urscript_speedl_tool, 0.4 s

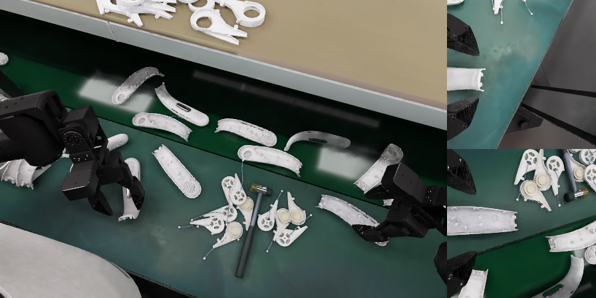R 346 678 126, -28 94 20, 56 0 83, 84. L -249 670 127, 12 86 -50, -98 2 -20, 63. Camera 759, 0 91 40, 100 0 0

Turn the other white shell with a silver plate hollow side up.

speedl(in_tool([0.000, 0.000, 0.000, 0.00, 0.00, 0.00]), a=5) # right
rq_move(22) # right
speedl(in_tool([-0.005, 0.004, -0.003, 0.00, -0.03, -0.03]), a=5) # left
rq_move(81) # left
